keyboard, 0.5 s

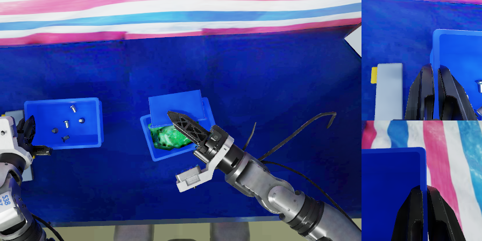R -11 668 -16, -80 3 60, 2 -100 8, 3. L -301 799 -27, 4 72 69, 99 -11 5, 3. Camera 877, 0 100 -3, 100 0 0

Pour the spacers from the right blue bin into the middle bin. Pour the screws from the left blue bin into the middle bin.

R> d7 f5 s29 i12 q4 j3 x3 L> x3
